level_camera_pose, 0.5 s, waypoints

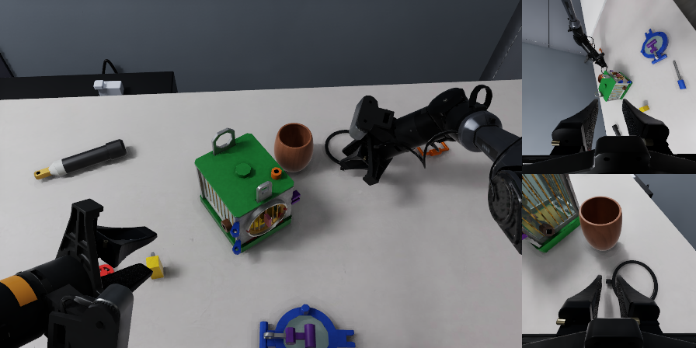R 167 681 532, -62 76 20, 32 0 95, 25. L -132 451 217, 55 54 64, -20 83 -53, 40. Camera 719, 0 81 59, 100 0 0
R542670383438576520532500595025 L467613304555554564480583447040

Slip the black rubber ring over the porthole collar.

R540674383439577521532500595025 L467613304555554564480583447041
